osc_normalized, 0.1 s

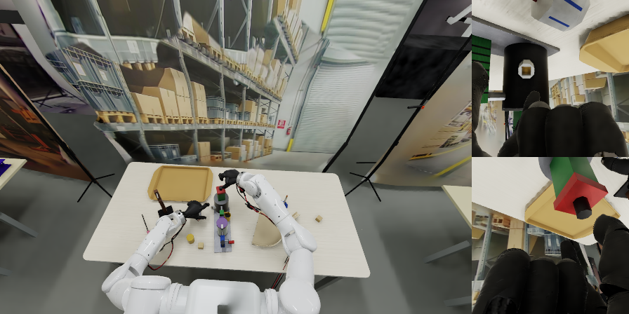R 582 52 275, -20 68 -70, -96 -29 -1, 36, tips 7 -114 206, 12 -161 199, -3 -123 128, 10 -123 116, 29 -121 107. L 500 162 91, 10 -67 -73, 91 -23 34, 57, tips -24 109 226, -16 178 208, -14 122 126, 0 125 114, 14 123 106. Camera -74 -20 1255, 66 1 -75, 5 -100 3

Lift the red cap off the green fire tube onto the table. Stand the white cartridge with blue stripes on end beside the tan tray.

[-0.001, 0.000, -0.002, 0.000, 0.000, 0.000, 0.24, 0.000, 0.000, 0.000, 0.000, 0.000, 0.000, 0.000, 0.000, 0.000, 0.000, 0.000, 0.000, 0.000, 0.000, 0.000, 0.001, 0.011, -0.008, 0.071, -0.053, -0.054, -0.29, 0.000, 0.000, 0.000, 0.000, 0.000, 0.000, 0.000, 0.000, 0.000, 0.000, 0.000, 0.000, 0.000, 0.000, 0.000]
